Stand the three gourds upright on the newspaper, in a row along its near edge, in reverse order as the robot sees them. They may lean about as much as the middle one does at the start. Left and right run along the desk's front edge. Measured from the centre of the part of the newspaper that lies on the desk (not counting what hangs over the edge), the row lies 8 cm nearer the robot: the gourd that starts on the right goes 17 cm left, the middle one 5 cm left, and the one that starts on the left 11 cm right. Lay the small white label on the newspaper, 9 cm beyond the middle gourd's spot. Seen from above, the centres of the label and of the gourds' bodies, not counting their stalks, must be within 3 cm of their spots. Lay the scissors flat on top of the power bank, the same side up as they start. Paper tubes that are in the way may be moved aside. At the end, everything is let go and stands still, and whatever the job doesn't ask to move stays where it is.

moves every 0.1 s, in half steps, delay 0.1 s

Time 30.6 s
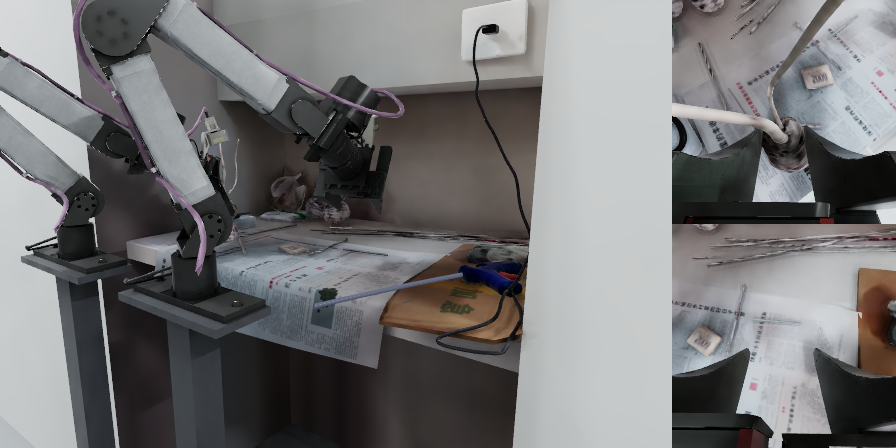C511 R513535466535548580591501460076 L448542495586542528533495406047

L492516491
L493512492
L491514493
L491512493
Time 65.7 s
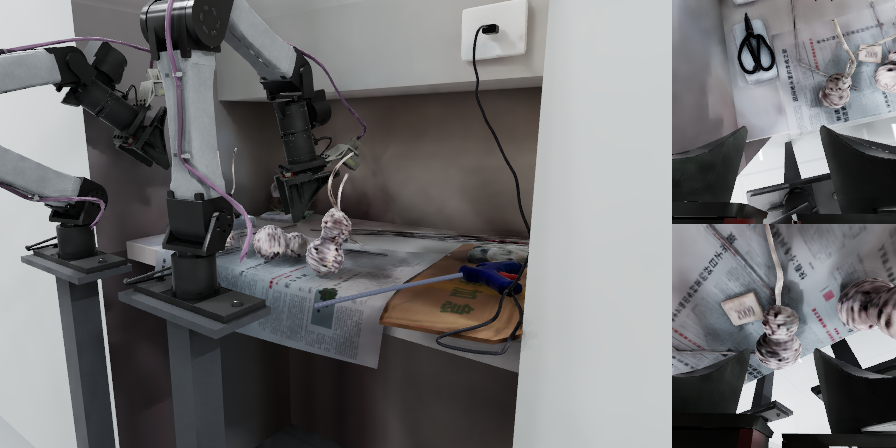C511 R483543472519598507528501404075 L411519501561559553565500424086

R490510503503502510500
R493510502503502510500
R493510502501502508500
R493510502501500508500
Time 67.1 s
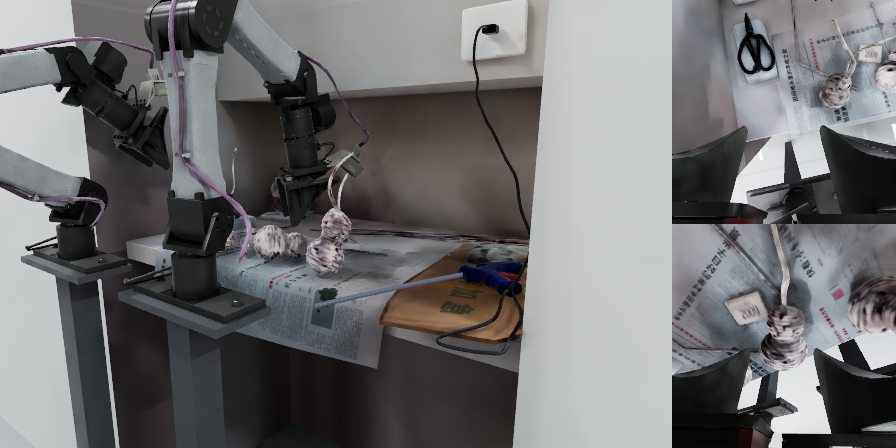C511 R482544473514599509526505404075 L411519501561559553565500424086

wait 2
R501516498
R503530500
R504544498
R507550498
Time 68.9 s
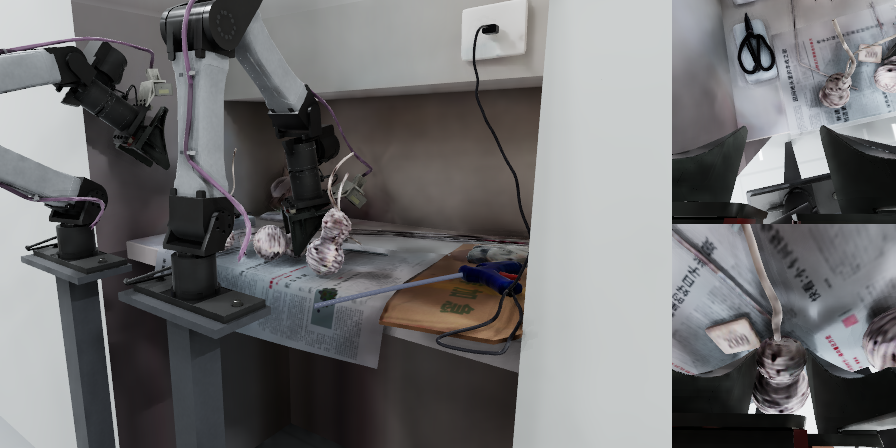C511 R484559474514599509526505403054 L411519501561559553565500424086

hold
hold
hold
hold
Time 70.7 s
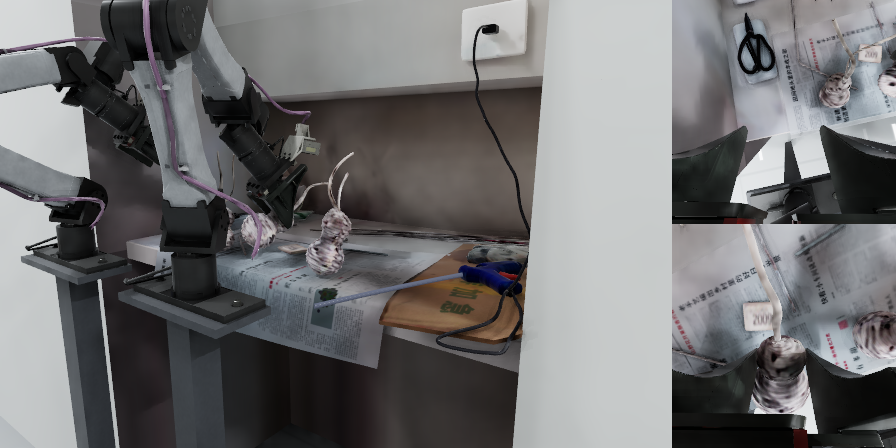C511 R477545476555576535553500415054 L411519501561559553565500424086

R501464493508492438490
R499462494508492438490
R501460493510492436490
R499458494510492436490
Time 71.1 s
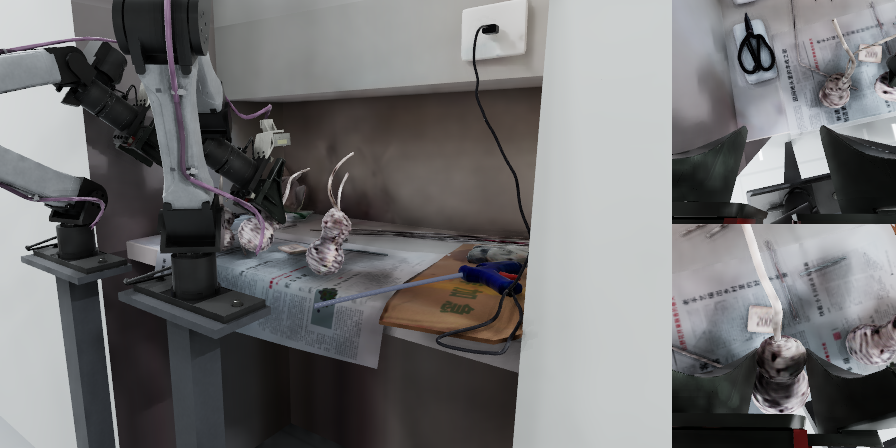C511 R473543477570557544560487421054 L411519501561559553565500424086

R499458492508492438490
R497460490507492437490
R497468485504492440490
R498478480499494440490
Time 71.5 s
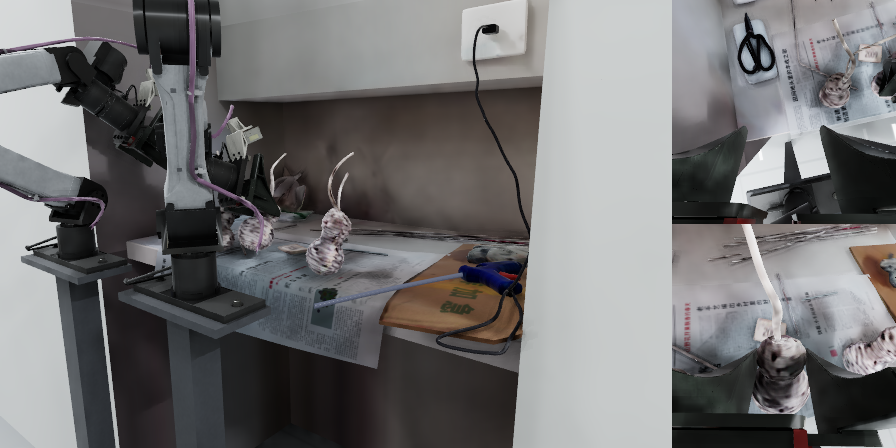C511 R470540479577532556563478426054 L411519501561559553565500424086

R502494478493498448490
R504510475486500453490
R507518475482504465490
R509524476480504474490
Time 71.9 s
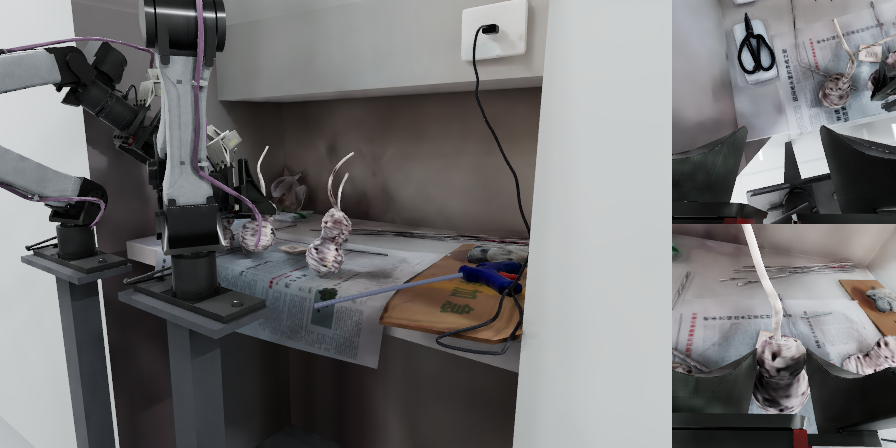C511 R468540479578513561561470427054 L411519501561559553565500424086

R505510484488504486490
R502502491493504492490
R499494494498504496490
R496492499
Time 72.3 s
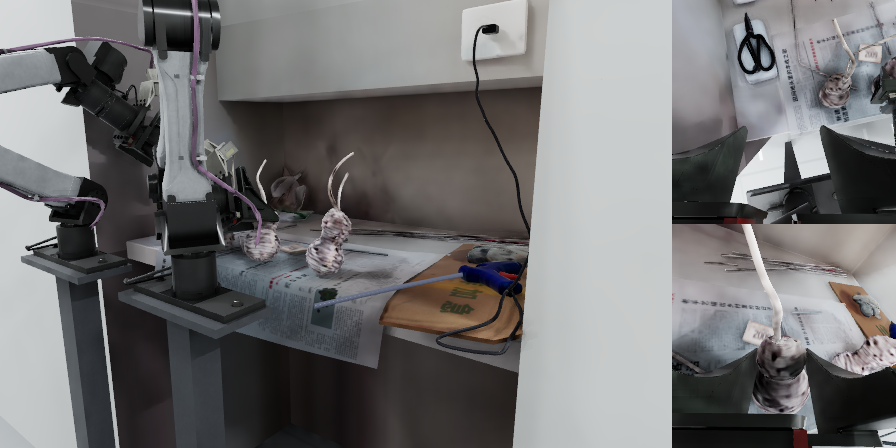C511 R469544476580511559558459429054 L411519501561559553565500424086

R496490502
R495490503
R495490503506502499490
R495490506507500501490
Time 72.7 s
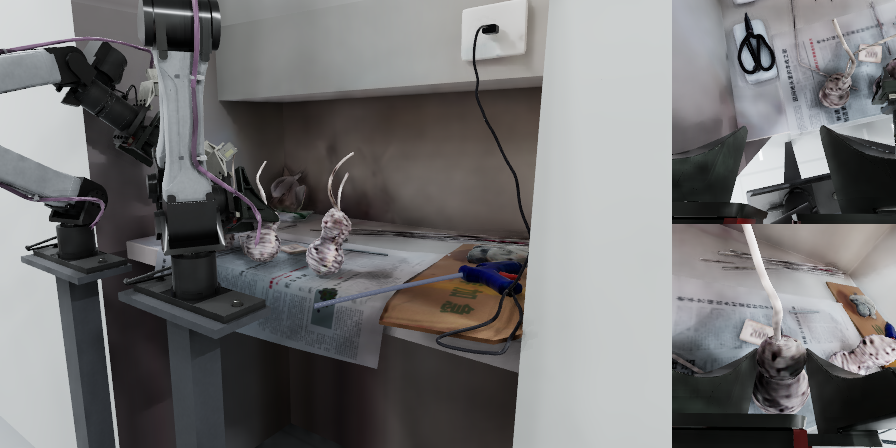C511 R469544475580511558557457430054 L411519501561559553565500424086

R496492505506500502490
hold
hold
R498494506
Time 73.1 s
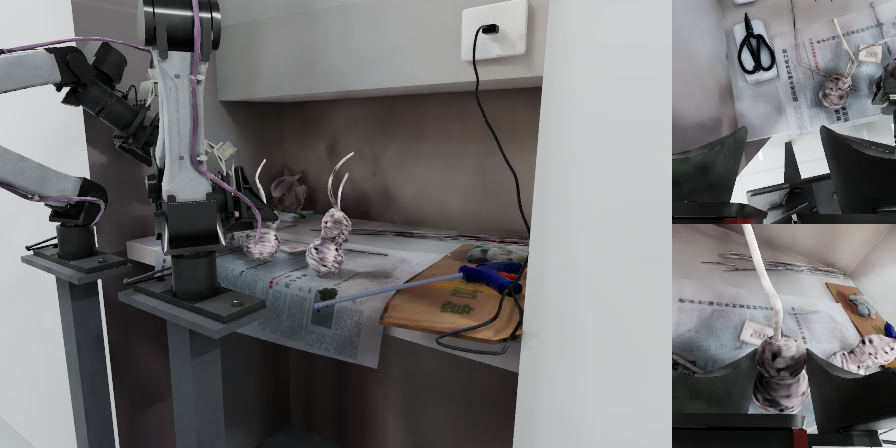C511 R469543475581510558557458429054 L411519501561559553565500424086

R498496506
R499496504
R498498503
hold
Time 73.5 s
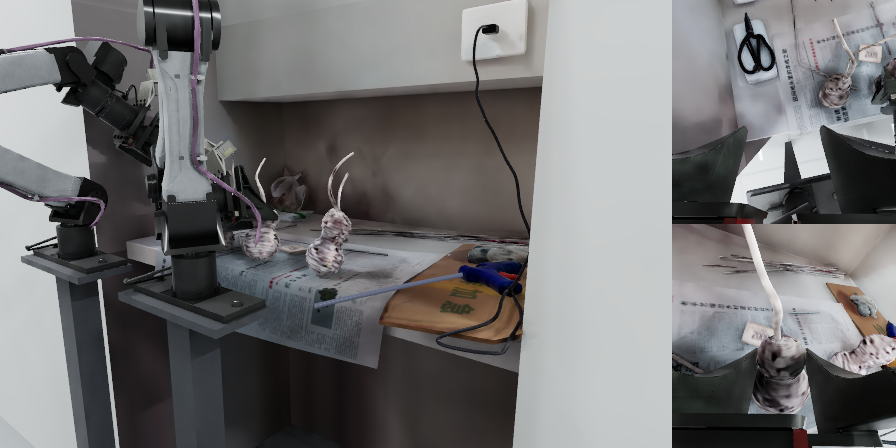C511 R469543476581510558557460428054 L411519501561559553565500424086

hold
hold
hold
R500502500
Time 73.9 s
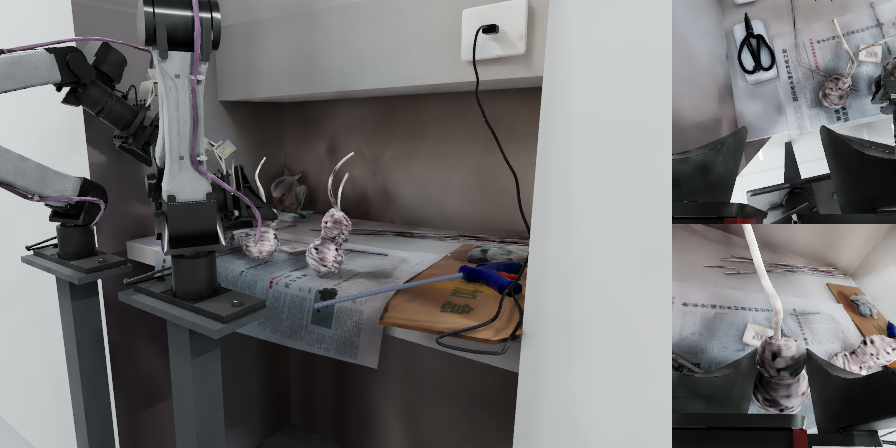C511 R469543476581510558557460428054 L411519501561559553565500424086

hold
R500504500502500501490
R500506500
R501506498
R502508497
R502508497
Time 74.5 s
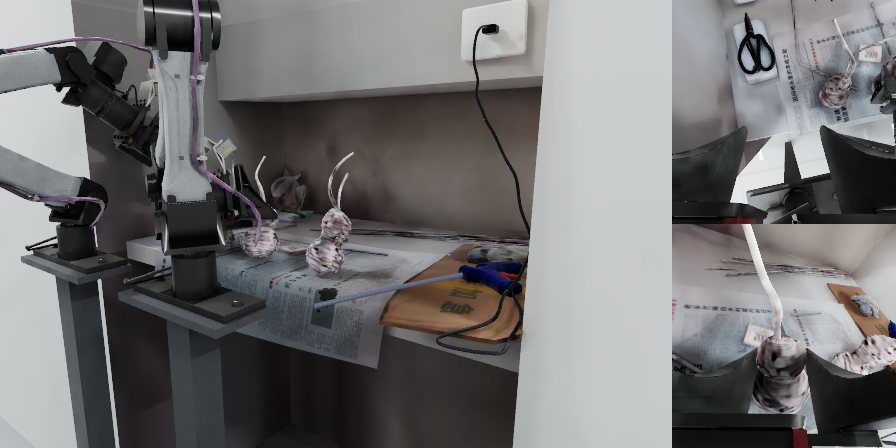C511 R469542477580510559557461428054 L411519501561559553565500424086

R502510497
R502510497
R504508495
R504506495
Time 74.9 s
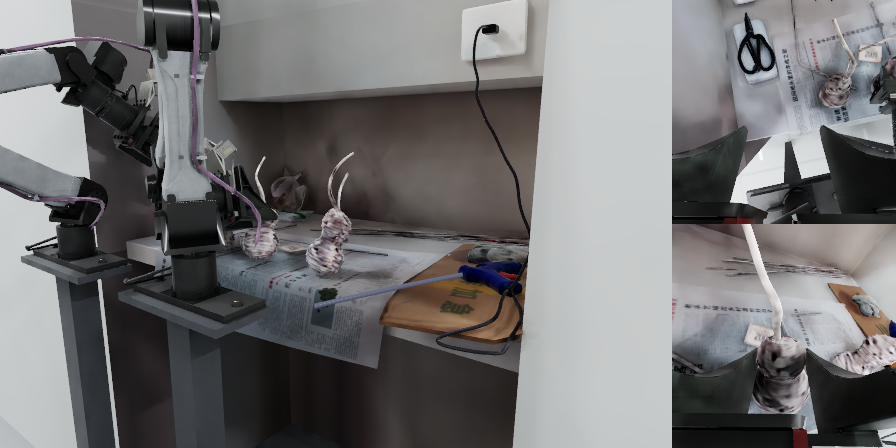C511 R469543477580510559557461428054 L411519501561559553565500424086

R504504495
R502506494
R501506496
R501506496
R502504497
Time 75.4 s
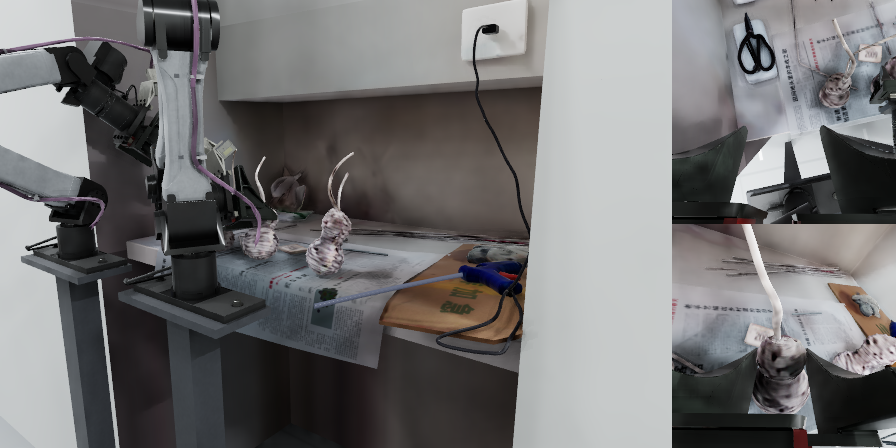C511 R469543477580510559557461428054 L411519501561559553565500424086

R502502497
hold
hold
hold
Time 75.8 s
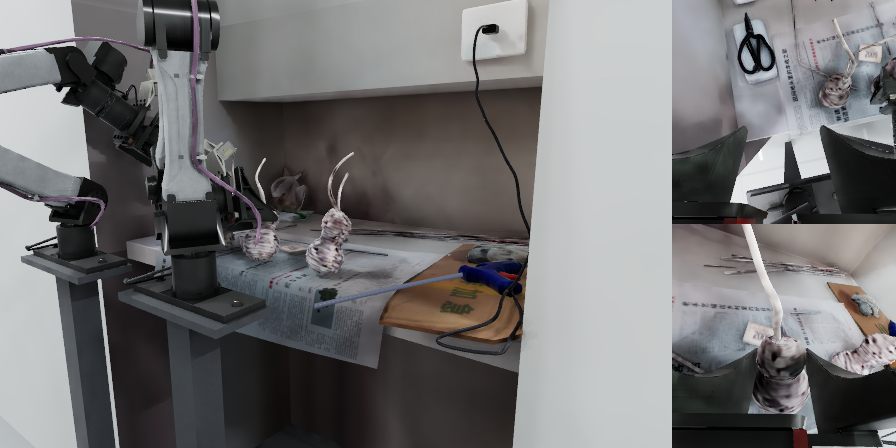C511 R469543476581510559557461428054 L411519501561559553565500424086

hold
R499500502502500501514
R499500502502500501508
R499500502502500501506
hold
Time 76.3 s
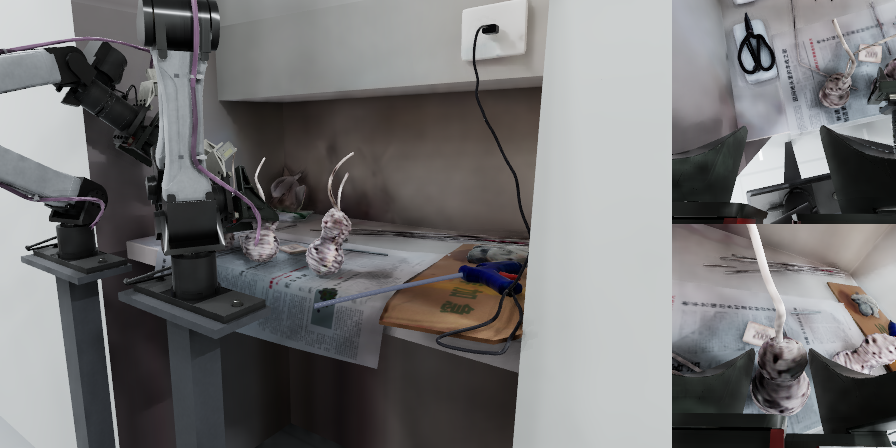C511 R469543476580510559557460428062 L411519501561559553565500424086

hold
hold
hold
R500498500500500500525
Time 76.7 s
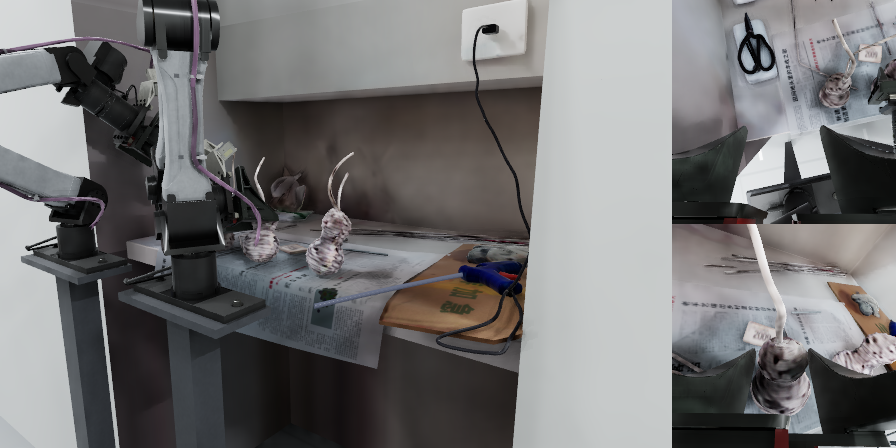C511 R469543476580510559557461428061 L411519501561559553565500424086

R500498500500500500525
R499498502500500500514
hold
hold
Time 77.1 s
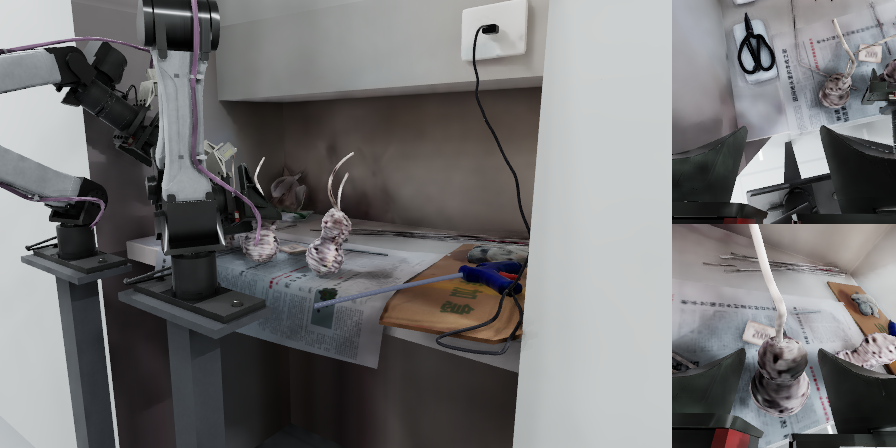C511 R469544476581510558557460428085 L411519501561559553565500424086

R499496502
hold
hold
R497490508508500503500
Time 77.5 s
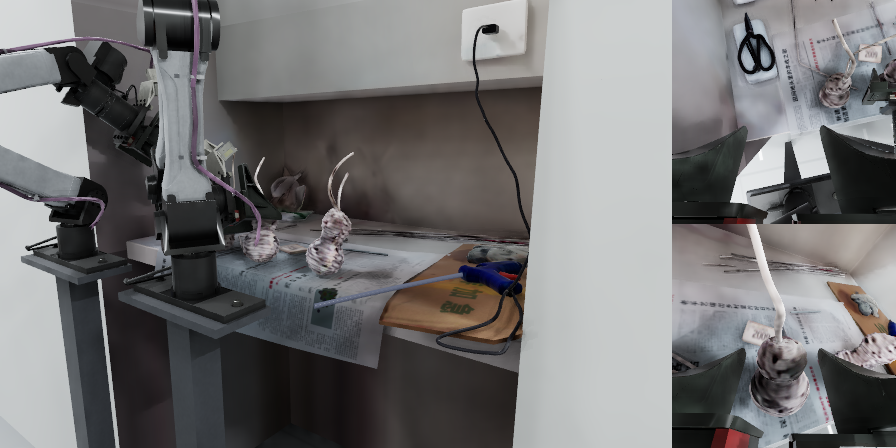C511 R469544476581510558557460428085 L411519501561559553565500424086

R496482512511500506500
R491462521519500508500
R486446527527500511500
R482438529525500510500
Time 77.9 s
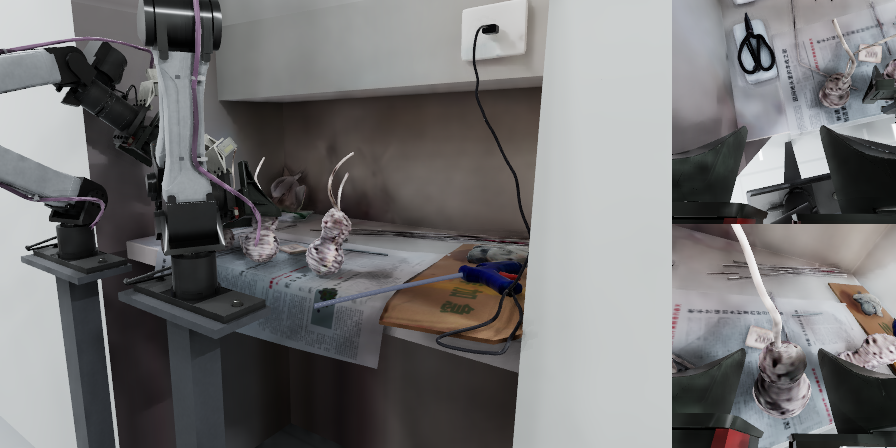C511 R468541477580509559558467426085 L411519501561559553565500424086

R481434524522500507500
R483444515516500502500
R487454507508500499500
R493470502
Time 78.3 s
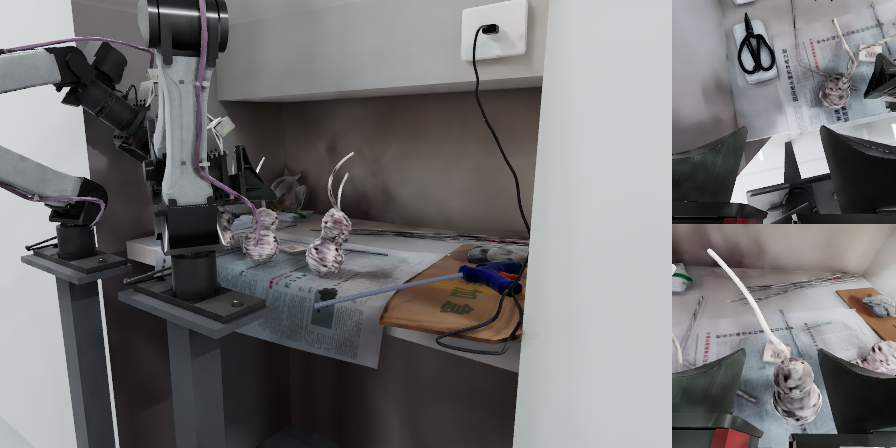C511 R466532481579505561561481423085 L411519501561559553565500424086

R496476502
R496484502
R496488502
R497488500
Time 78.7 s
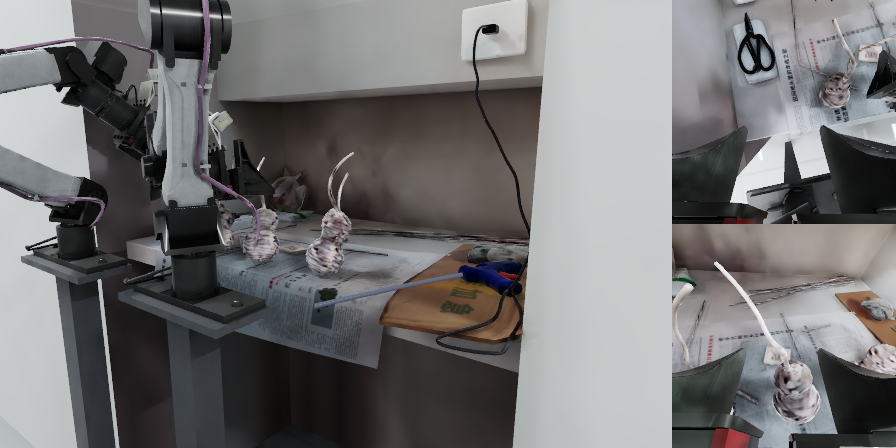C511 R465530481579505561561481423085 L411519501561559553565500424086

R499488502
R498488503
R499492502
R500496500
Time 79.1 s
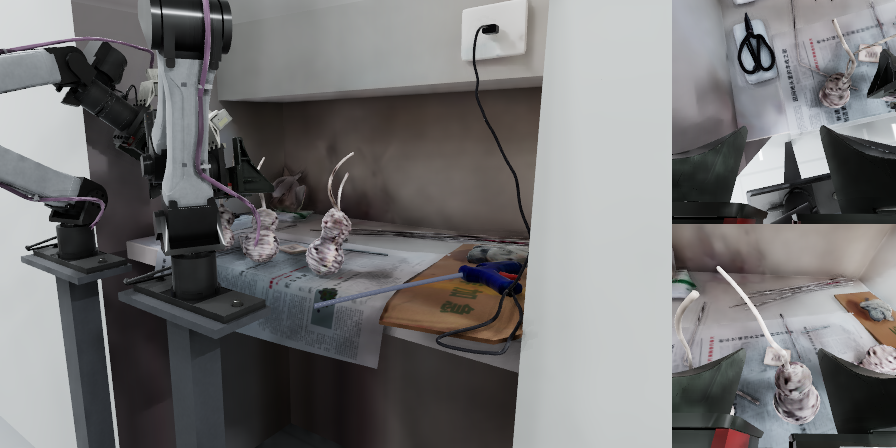C511 R465528481579504561560481423085 L411519501561559553565500424086

hold
hold
hold
hold
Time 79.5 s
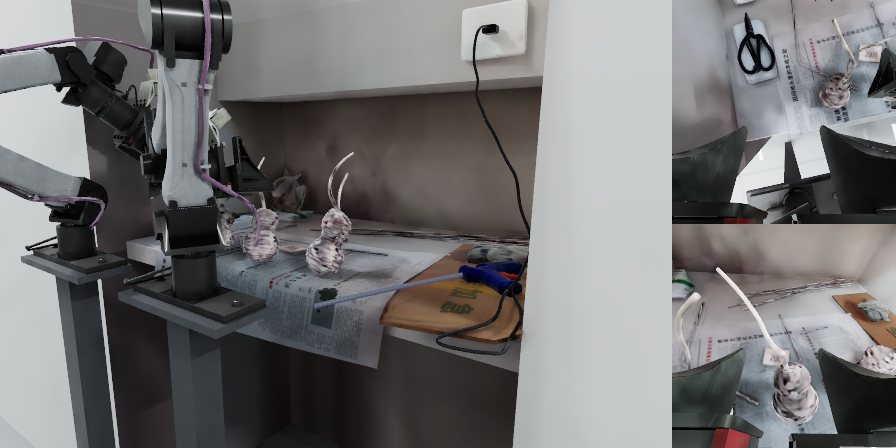C511 R465528481580504560560480422085 L411519501561559553565500424086

hold
hold
hold
hold
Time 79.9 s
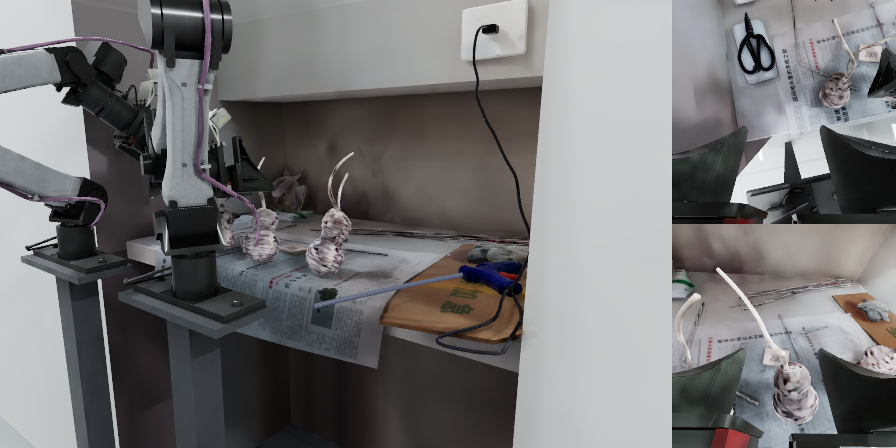C511 R465528481580504560560480422085 L411519501561559553565500424086

hold
hold
hold
hold
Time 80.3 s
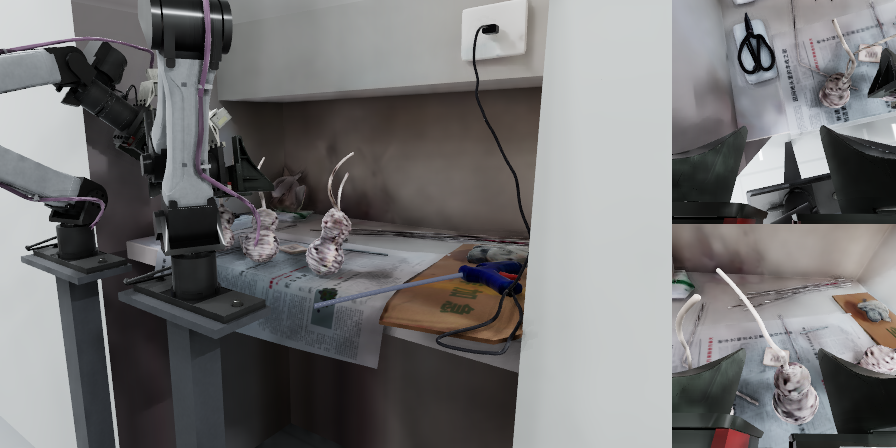C511 R465528481580504560560480422085 L411519501561559553565500424086

hold
hold
hold
hold
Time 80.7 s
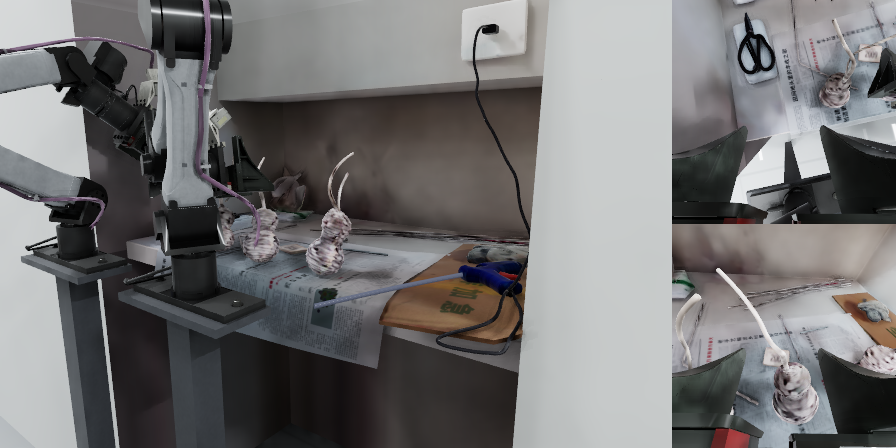C511 R465528481580504560560480422085 L411519501561559553565500424086

done
